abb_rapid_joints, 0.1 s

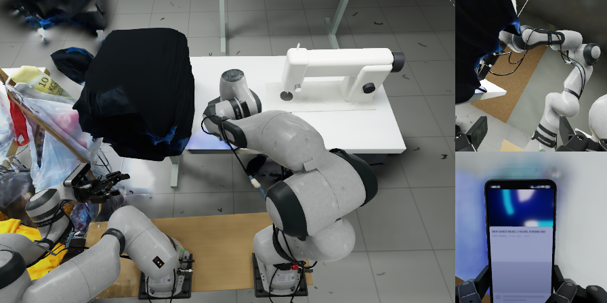R joints 17 -10 4 -137 1 126 -11, 435 -57 761, -1 -1 -100, 52 -86 0, 77. L joints -44 -54 115 -136 -18 73 99, 213 345 811, 5 -96 26, -88 8 47, 89. Camera -149 -38 1696, 48 1 -88, -2 -100 -2
T_ROB_R: MoveAbsJ [17.1,-10.0,4.3,-136.6,0.9,125.8,-10.8], vmax, fine, tool0;
T_ROB_R: g_MoveTo 76.6;
T_ROB_L: MoveAbsJ [-44.3,-54.2,114.8,-135.7,-17.7,72.8,99.3], vmax, fine, tool0;
T_ROB_L: g_MoveTo 89.2;

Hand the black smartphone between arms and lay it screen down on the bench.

T_ROB_R: MoveAbsJ [18.3,-19.3,3.7,-138.4,4.1,120.4,-12.9], vmax, fine, tool0;
T_ROB_R: g_MoveTo 36.7;
